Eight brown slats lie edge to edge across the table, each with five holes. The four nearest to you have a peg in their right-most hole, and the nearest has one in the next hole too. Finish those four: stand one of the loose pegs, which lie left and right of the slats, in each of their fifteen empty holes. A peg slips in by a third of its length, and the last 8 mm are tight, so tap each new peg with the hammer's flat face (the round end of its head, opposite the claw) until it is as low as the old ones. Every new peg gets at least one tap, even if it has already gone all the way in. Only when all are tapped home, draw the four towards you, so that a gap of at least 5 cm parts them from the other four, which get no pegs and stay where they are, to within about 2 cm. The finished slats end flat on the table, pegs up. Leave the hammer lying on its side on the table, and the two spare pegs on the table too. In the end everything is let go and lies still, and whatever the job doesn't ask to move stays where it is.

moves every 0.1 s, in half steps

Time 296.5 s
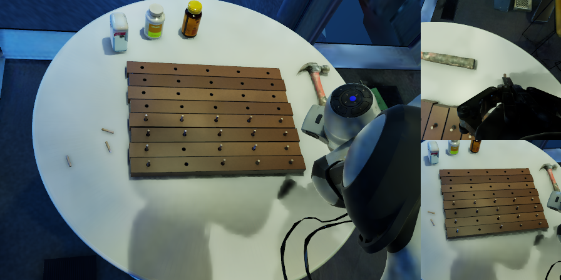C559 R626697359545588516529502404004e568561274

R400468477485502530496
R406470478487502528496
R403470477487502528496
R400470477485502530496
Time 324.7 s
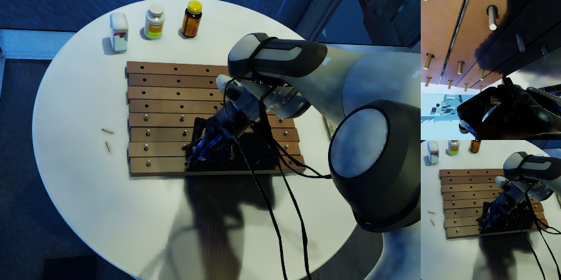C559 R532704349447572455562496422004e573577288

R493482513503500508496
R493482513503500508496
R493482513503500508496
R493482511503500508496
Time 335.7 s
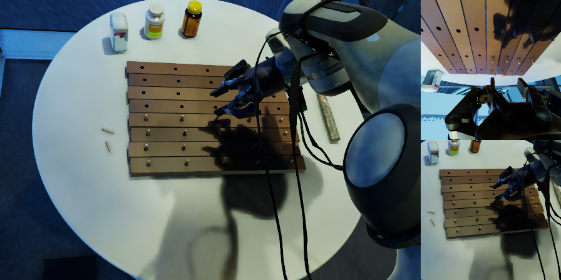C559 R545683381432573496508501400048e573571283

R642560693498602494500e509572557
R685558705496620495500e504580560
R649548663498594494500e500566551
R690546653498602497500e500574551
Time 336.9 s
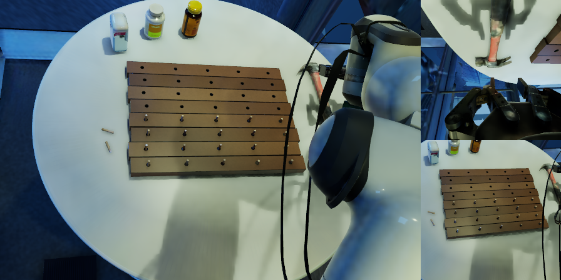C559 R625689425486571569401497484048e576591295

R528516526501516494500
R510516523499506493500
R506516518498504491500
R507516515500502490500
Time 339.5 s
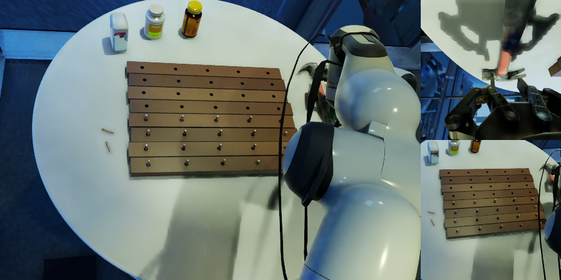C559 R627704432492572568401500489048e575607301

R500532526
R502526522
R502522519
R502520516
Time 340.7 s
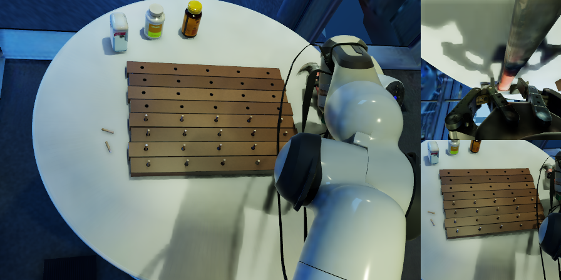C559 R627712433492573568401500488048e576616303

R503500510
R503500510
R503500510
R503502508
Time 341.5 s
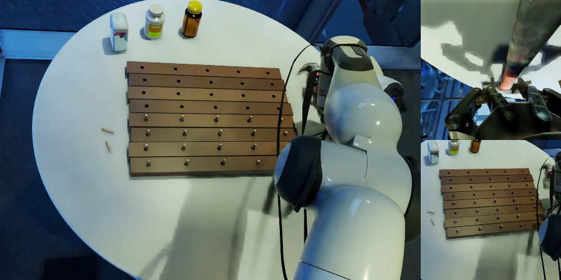C559 R627712435492571570401499489048e577618303

hold
hold
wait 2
R499500498500500500460
R499500498500500500460
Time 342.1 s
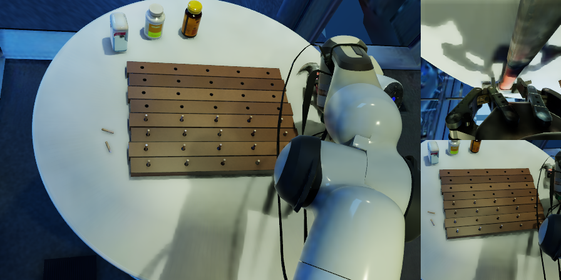C559 R627712435492571570401500489041e577618303

R499500498500500500460
R499500498500500500464
R499500498500500500474
R500500497500500500476
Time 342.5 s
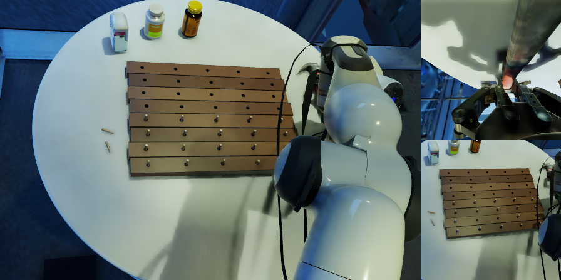C559 R627712435492571570401500489024e577618303

R500500497500500500476
R500500497500500500476
hold
hold
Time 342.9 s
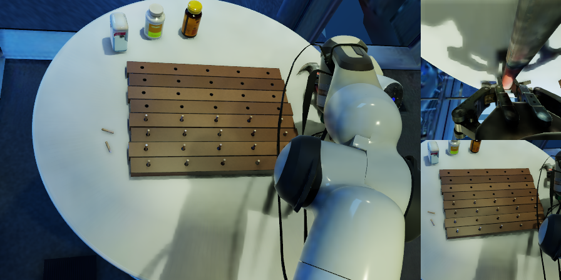C559 R627712435492571570401500489024e577617303

R500476497
R500452497
R500418497
R498388497
R494380492498500507490
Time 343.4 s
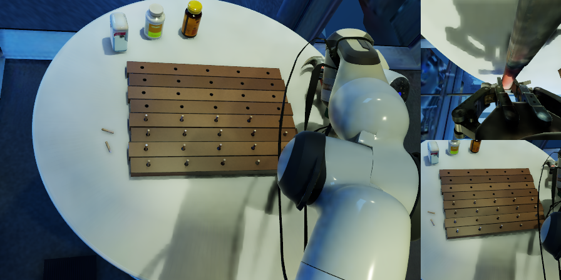C559 R628704437493569572401501489024e576613302

R488386484493500513490
R466412466489500524490
R446434451486500534490
R428456435484500535490
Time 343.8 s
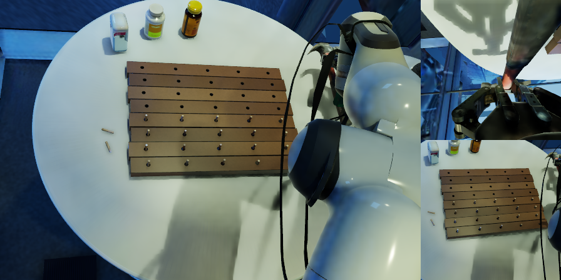C559 R625692435487569571401492490024e575602300

R416468426486500534490
R409472424488500533490
R401470423490500533490
R398466422490500533490
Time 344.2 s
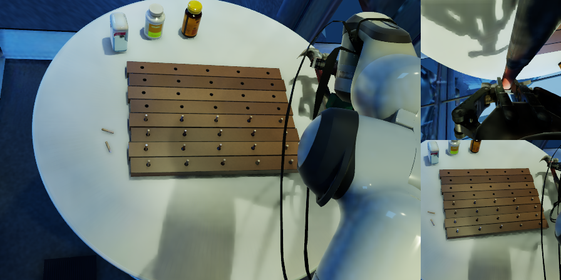C559 R615691427478570568403478491024e574592297

R398462420492500532490
R424464435494500525490
R425464434494500525490
R422464434494498525490
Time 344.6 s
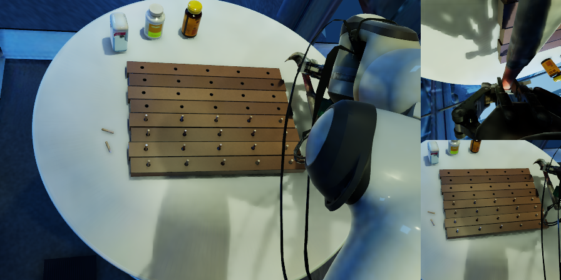C559 R604689419472569567406468493024e572583292

R413464429495498529490
R433464444496498524490
R431462442496498524490
R429462439497500525490
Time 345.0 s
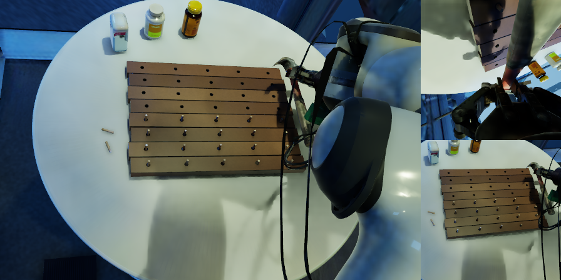C559 R594688412465568565409459494024e570576289

R418462432498500530490
R412460427496500531490
R411458425496500531490
R413456426498500532490
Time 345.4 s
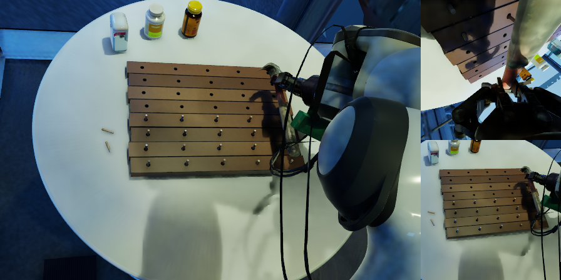C559 R582687404458565563414448496024e568570284

R416456426498500532490
R416456426498500532490
R420456428498500532490
R419456429498502532490
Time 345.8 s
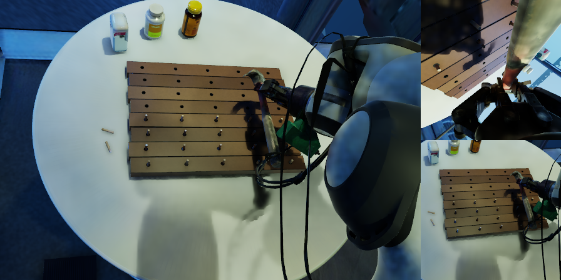C559 R570686395450560562422438498024e566565279

R419456429498502532490
R420456431498502532490
R420454431498502532490
R421454432498502532490
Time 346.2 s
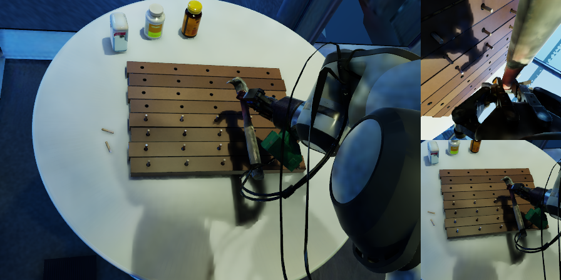C559 R558685385443555561430428500024e564561274

R425454434498502532490
R425454434498502532490
R424456435499504534490
R425456437498504532490
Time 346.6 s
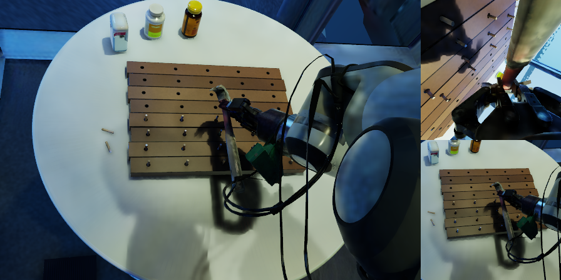C559 R546683376437549560440420503024e563557270

R425456437498504532490
R425456437499502534490
R427454440499502534490
R429456439499504534490
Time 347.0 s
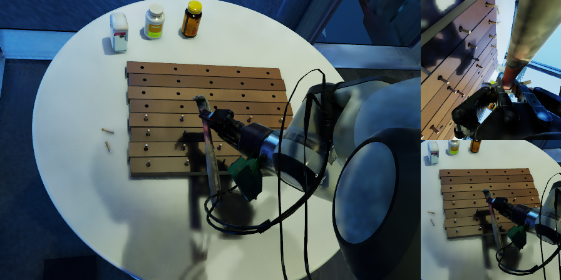C559 R534682367432542560451413505024e561555267

R427456440499504534490
R430456443498504532490
R429460442498504532490
R429462442499504534490
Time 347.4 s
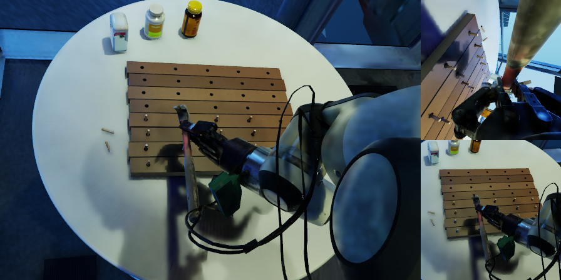C559 R523682358428535560463408508024e559554265

R432466446499504531490
R436476451501502530490
R443482456500502528490
R449486464501502527490
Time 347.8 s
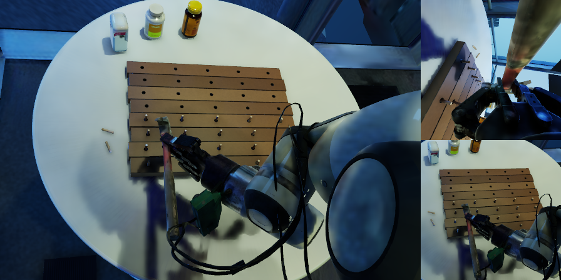C559 R513682349425528560473404510024e558554265

R465486482502502522490
R470492488500502520490
R473492495502502519490
R473494495502502519490
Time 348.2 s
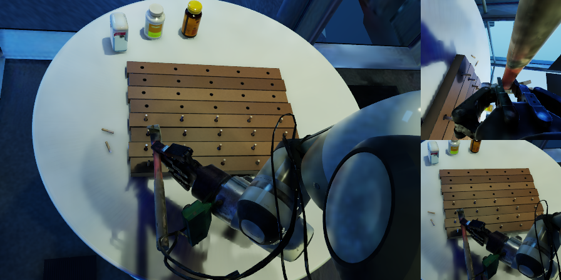C559 R509684345424524560478403511024e559555267

R475494497501502517490
R479492499501502517490
R481490502501502514490
R482490504501502514490
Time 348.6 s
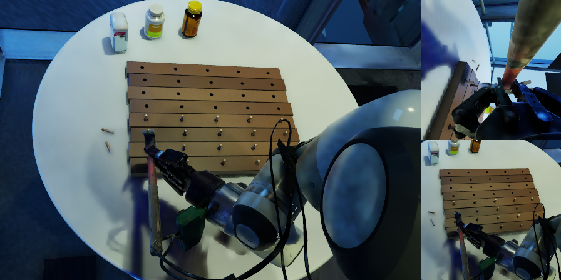C559 R507686344423523560480403512024e559556270

R482492504501502514490
R485488504501500514490
R489488506503500513490
R492486509503500513490
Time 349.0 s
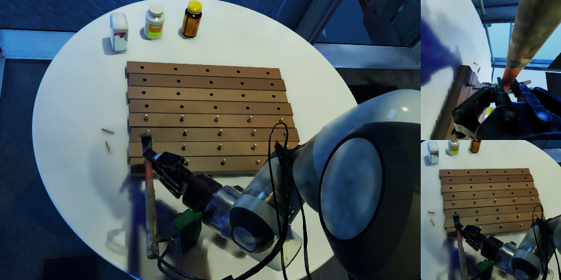C559 R506687342423522560481403512024e560557271

R493484511503502513490
R494482512501502512490
R496480514503502510490
R496478514503502510490
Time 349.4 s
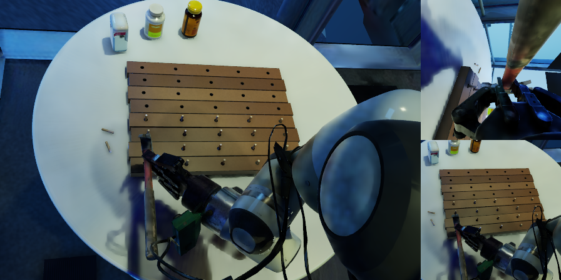C559 R506688342423522560482402512024e560558272

R496478514503500510490
R497482512502500509490
R500490510501500507490
R502496506
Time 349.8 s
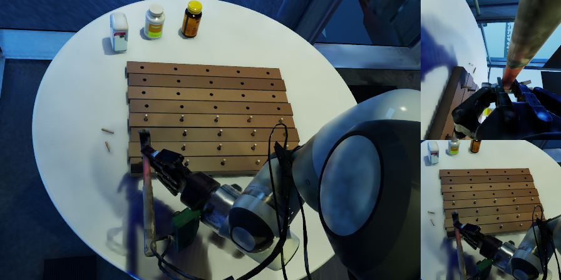C559 R505685344423518561485402510024e560558272

R502500503
hold
hold
hold
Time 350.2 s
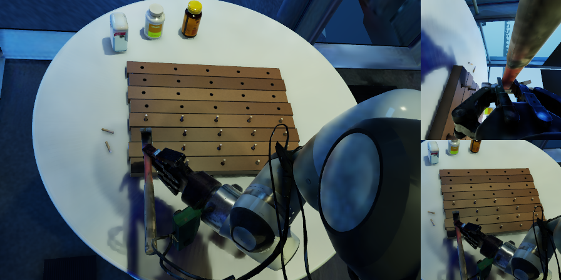C559 R505685344423517561487402511024e560558272

hold
hold
hold
hold
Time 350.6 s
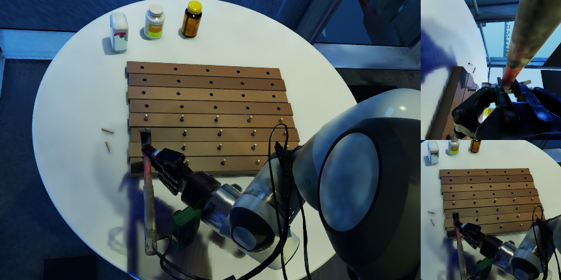C559 R505685344422517561486402511024e560559273

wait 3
R503498500
R503498500
R507526489
R511554479
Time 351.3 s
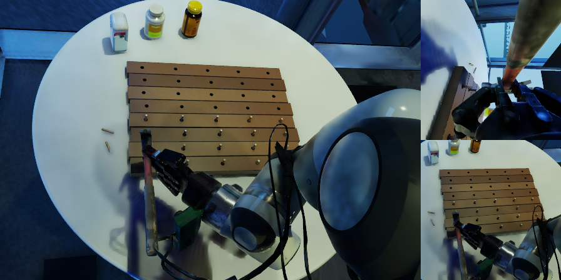C559 R505686343422518560486402511024e560559273

R510552480
R509566475
R509574475
R510562480
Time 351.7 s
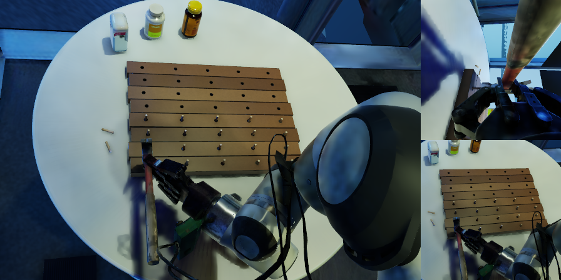C559 R506691341422515560489401509024e563563278

R514560482
R508556481495502494490
R505552478494502492490
R505548483494502492490
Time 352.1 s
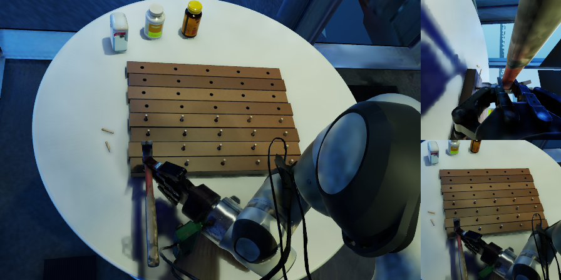C559 R507692341421513561490401508024e564565280

R504548489494502492490
R498506504494502492490
R495464519494502492490
R492438522494502492490
R493414523495502491490
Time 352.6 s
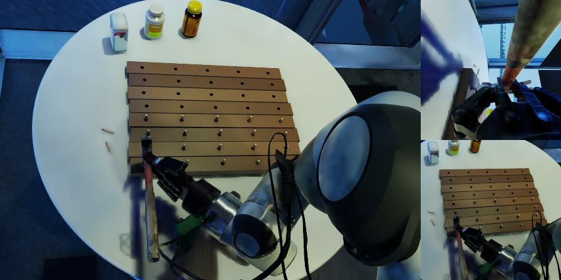C559 R506689343421513560490401509024e563563278

R493428543495502491490
R493452559495504491490
R492476567497504492490
R492506552497504492490
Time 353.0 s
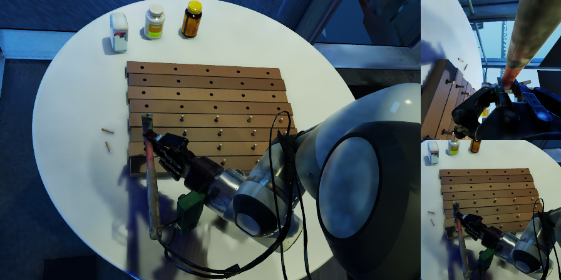C559 R505680351421515559488401509024e559558272

R495526532496504495490
R497538515496506495490
R499544508496506495490
R503564498496506495490
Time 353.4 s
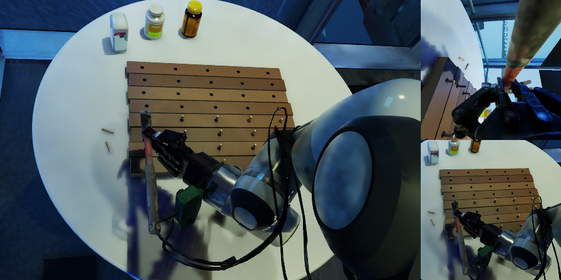C559 R504683352421516559489401511024e560560274

R507582489499506496490
R509572493501506494490
R513578487502506496490
R514576486505506496490
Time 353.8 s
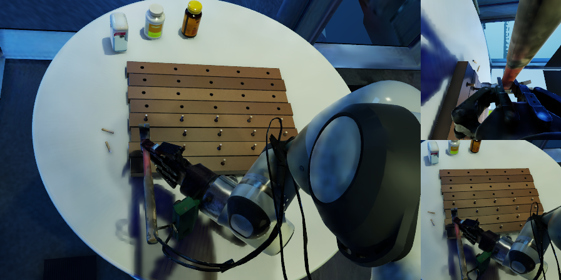C559 R504691350421516559488401512024e562564280

R515560490503504498490
R518554491501504494490
R514546489498504494490
R509546485497504492490
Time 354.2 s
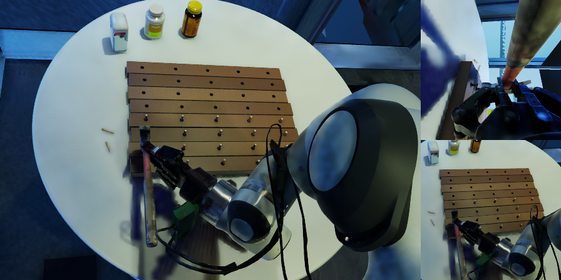C559 R505693350421513560490401509024e563567282

R508546491495504491490
R510546497495504491490
R504504512495504491490
R500462526495504491490
R498436530495504491490
R497412528497504492490
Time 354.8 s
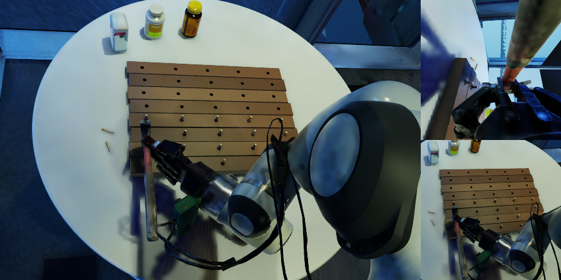C559 R505689353421514560489401509024e562565280

R498426545497504492490
R501452563497504492490
R501478576497504492490
R499508560495504494490
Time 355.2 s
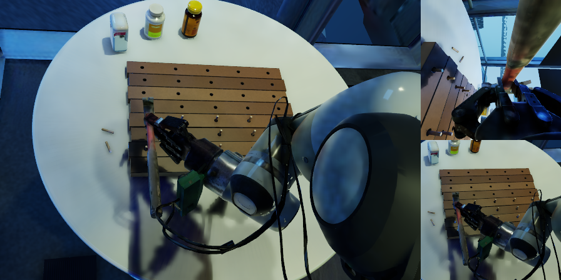C559 R505680361421515560488401509024e560560275

R497528538496504495490
R495540517495504497490
R496546508495504497490
R503566498498504497490
